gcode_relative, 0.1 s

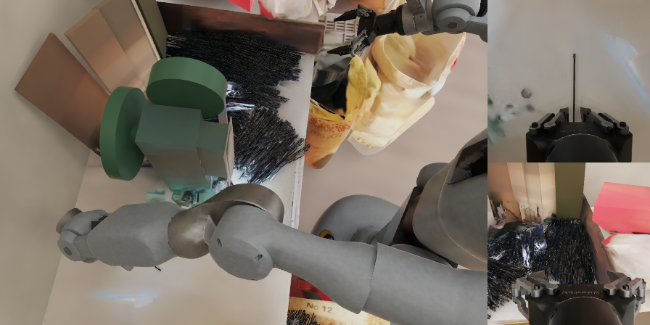R 423 -340 208, 80 21 -57, 26 -97 1, 102. L 625 393 17, 1 0 -100, 6 100 0, 20. Camera 312 339 1023, 16 -29 -94, -87 -48 0

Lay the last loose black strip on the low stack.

T2 G91 G1 X0.0 Y0.3 Z-2.2 A-0.1 B-0.1 C0.1 S19.8
